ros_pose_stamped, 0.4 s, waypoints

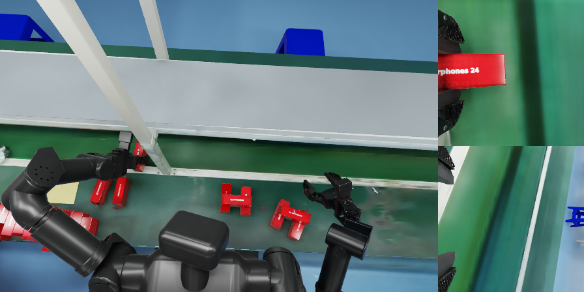R 382 -439 159, 77 31 -56, 37 -93 0, 82. L 451 323 69, 43 -6 -90, -11 -99 2, 41. Camera 71 -46 1277, 35 1 -94, 5 -100 1
right_pose: {position: {x: 0.3818, y: -0.4389, z: 0.1587}, orientation: {x: -0.868, y: -0.170, z: -0.459, w: 0.087}}
right_gripper: {position: 0.0824}
left_pose: {position: {x: 0.4508, y: 0.3233, z: 0.0688}, orientation: {x: 0.973, y: -0.053, z: 0.222, w: 0.021}}
left_gripper: {position: 0.0405}

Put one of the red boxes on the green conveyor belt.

left_pose: {position: {x: 0.5122, y: 0.3550, z: 0.0436}, orientation: {x: 0.970, y: -0.102, z: 0.221, w: 0.026}}
left_gripper: {position: 0.0262}
